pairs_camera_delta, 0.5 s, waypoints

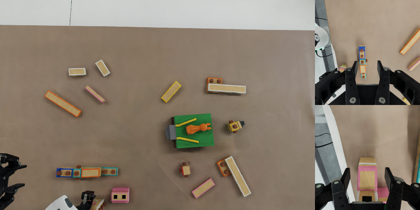R -249 379 765, 0 15 99, 13 -98 15, 63. L -383 198 567, -2 15 99, 3 -99 15, 47. Camera 864, 2 -15 -99

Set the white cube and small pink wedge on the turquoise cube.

R: position x=-4 y=+0 z=+5 rotation rx=+0.4 ry=-1.0 rz=+0.1 grip=-1 | L: position x=+0 y=+0 z=+0 rotation rx=-0.2 ry=+0.7 rz=-0.3 grip=+1
